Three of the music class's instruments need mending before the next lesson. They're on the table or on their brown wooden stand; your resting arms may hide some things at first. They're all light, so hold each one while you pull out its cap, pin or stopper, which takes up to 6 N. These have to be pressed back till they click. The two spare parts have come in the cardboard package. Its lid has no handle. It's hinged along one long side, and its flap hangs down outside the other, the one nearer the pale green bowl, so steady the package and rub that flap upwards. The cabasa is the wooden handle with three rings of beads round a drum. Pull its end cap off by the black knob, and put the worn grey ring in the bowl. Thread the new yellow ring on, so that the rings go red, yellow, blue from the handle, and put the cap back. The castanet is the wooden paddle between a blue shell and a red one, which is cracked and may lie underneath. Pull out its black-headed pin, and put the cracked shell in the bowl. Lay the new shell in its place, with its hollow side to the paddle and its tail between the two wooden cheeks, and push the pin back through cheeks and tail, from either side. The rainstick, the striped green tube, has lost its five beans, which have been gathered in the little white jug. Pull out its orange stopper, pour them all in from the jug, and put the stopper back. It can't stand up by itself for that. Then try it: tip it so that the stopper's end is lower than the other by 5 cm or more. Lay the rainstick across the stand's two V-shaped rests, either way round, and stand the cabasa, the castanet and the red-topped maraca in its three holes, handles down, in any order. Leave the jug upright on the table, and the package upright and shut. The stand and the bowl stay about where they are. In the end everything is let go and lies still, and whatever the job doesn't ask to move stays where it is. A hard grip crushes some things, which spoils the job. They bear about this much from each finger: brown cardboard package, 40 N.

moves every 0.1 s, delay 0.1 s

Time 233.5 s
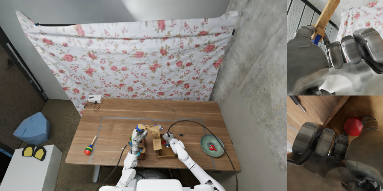C547 R556826407520598500502499400044e613766300 L508733388577436502502505600020e449777274

R499502498500500500460
R500502498
R500502498
R500502499
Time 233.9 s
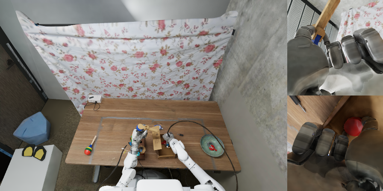C547 R556826407520598500501500400044e613766300 L508733388577436502502505600020e449777274

R500501499
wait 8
R500487499 L501499496498508500490
R500474499 L502498493496515500490
R501462504 L503496490496519501490
R502455509503500500490 L502496490496519501490
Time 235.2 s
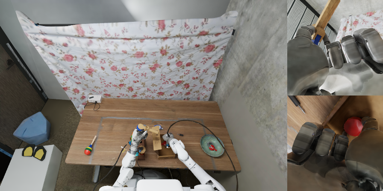C547 R556823404521598497502496400044e614766300 L509732386576436494516509598020e443776274

R502454510503500500490 L502495491496519501490
R502454510504501500490 L503495491496519501490
R504453508505497501490 L502494492497518501490
R506453506505494501490 L502495493497516501490
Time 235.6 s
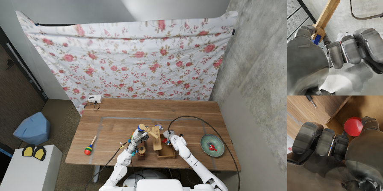C547 R556809404521598497504497400044e616763303 L510731383573435478542516590020e432772277

R510461506505495500490 L501496495498511501490
R509461505505494500490e523478503 L501496495498510501490
R509459502505492501490e527473502 L501496495498511500490
R512453503507491500490 L501496495498512500490
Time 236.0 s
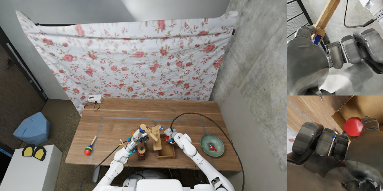C547 R557796402519598501514498401044e623757304 L511730380568434468557520580020e426769280

R510465505506495500490 L501498497499508500490
R508467503505494500490 L500499498498508501490
R507463500504491501490 L501498497497510501490
R510454502506490500490 L501497496498512501490
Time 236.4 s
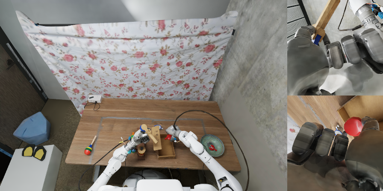C547 R559785400517598506525502403044e630749303 L511730378563433461567522571020e423767284

R509466504506495500490e515478498 L500497498499508500490
R506467503506494500490e514478498 L500498498498507500490
R505463498505491501490 L502499496497510500490
R506455500506490501490 L502499495497512501490
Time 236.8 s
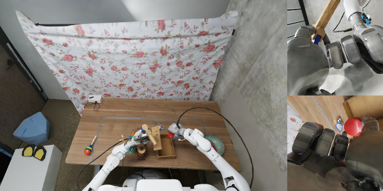C547 R561773399515598512537506407044e636741302 L512728376557431455576524560020e420765288

R507467503505494500490 L501499498499508501490
R504467503505493500490 L501499498499508500490
R501461500505490501490 L502499496497511500490
R502454501507489501490 L502498495496513500490
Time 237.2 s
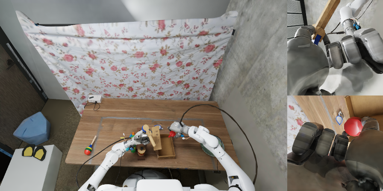C547 R562762396512598517549509413044e638736302 L512728375551430450584526549020e419763292

R503467504506494501490 L501498498498508500490
R499468502505493501490 L502499498498508500490
R495463497505489501490 L502499496497511500490
R495459499506489501490 L502498496497512501490
